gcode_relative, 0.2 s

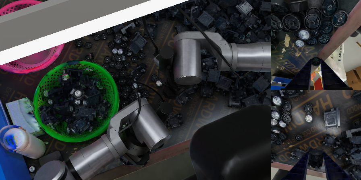R 337 -118 70, 1 0 -100, 27 -96 1, 36. L 216 128 31, -11 26 -96, -92 -40 0, 23. Camera 100 142 1211, 25 -11 -96, -41 -91 0

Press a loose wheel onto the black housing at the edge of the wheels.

T1 G91 G1 X-14.9 Y-10.1 Z-5.1 A0.0 B0.0 C0.0 S12.3
T2 G91 G1 X1.4 Y0.6 Z-6.5 A1.8 B0.6 C-0.3 S4.9
